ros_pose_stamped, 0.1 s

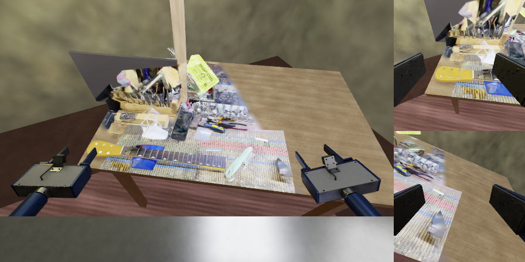R 443 -396 211, 92 1 -38, 13 -95 29, 86. L 444 393 210, 92 0 -38, -1 -100 -2, 86. Base. Camera 116 -1 761, 61 0 -79, 0 -100 0
right_pose: {position: {x: 0.4433, y: -0.3957, z: 0.2109}, orientation: {x: 0.820, y: 0.134, z: 0.549, w: 0.084}}
right_gripper: {position: 0.0860}
left_pose: {position: {x: 0.4439, y: 0.3927, z: 0.2104}, orientation: {x: -0.831, y: 0.012, z: -0.556, w: 0.005}}
left_gripper: {position: 0.0860}
base: {forward: 0.0000, left: 0.0000, turn_left: 0.000}

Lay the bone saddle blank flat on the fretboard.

right_pose: {position: {x: 0.4433, y: -0.3956, z: 0.2111}, orientation: {x: 0.821, y: 0.134, z: 0.549, w: 0.084}}
base: {forward: 0.0094, left: 0.0023, turn_left: 0.020}
